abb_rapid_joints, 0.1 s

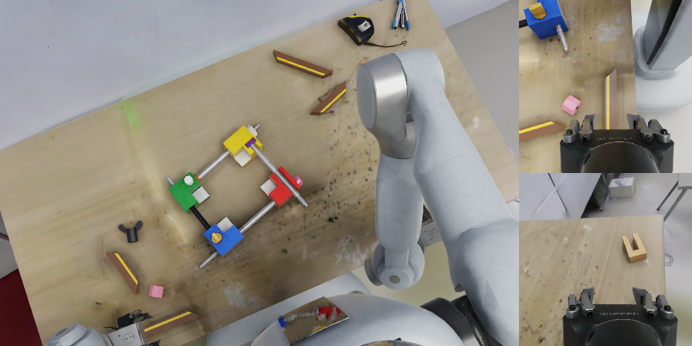R joints 6 82 -144 117 -59 38 -75, 169 -404 50, 27 -66 -70, -96 -18 -21, 61. L joints -46 -9 146 -124 -17 21 20, 164 280 73, -1 -26 -97, -100 5 0, 49. Camera 145 41 1239, 20 -9 -98, -42 -91 0
T_ROB_R: MoveAbsJ [6.2,81.9,-144.4,117.3,-59.3,37.9,-75.3], vmax, fine, tool0;
T_ROB_R: g_MoveTo 60.9;
T_ROB_L: MoveAbsJ [-46.3,-9.2,145.8,-124.0,-17.1,21.3,20.1], vmax, fine, tool0;
T_ROB_L: g_MoveTo 49.3;

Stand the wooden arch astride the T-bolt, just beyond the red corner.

T_ROB_R: MoveAbsJ [2.2,85.5,-147.1,114.2,-55.8,39.3,-75.6], vmax, fine, tool0;
T_ROB_R: g_MoveTo 61.6;
T_ROB_L: g_MoveTo 49.9;
